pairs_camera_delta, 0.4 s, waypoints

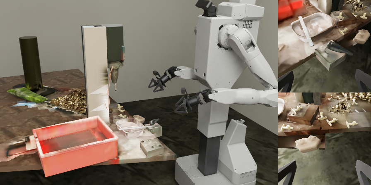R 99 -29 2200, -78 62 -10, -37 -32 87, 89. L 236 99 1825, -87 38 31, 19 -34 92, 89. Base. Head -6 56. Camera 888, 0 -94 -34

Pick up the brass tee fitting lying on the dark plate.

R: rotation rx=+0.0 ry=+0.0 rz=-0.1 | L: rotation rx=-0.1 ry=+0.0 rz=+0.0 | base forward=+18 left=+9 turn_left=+0.0
